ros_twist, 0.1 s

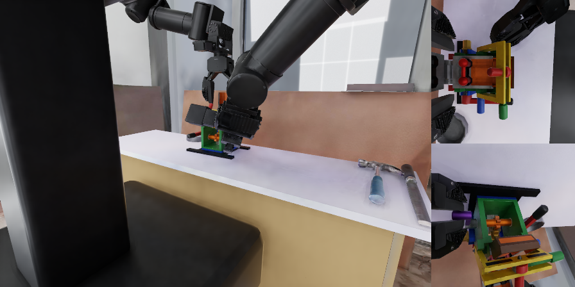R 253 -89 54, 73 52 -44, 51 1 86, 15. L 315 -8 170, -3 -2 -100, -4 100 -2, 67. Camera -368 -459 231, 80 55 -25, 57 -82 0

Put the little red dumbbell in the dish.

right_twist: {linear: {x: 0.000, y: 0.000, z: 0.000}, angular: {x: 0.00, y: 0.00, z: 0.00}}
right_gripper: {position: 0.012}
left_twist: {linear: {x: 0.001, y: -0.003, z: -0.019}, angular: {x: 0.00, y: 0.05, z: -0.06}}
left_gripper: {position: 0.068}
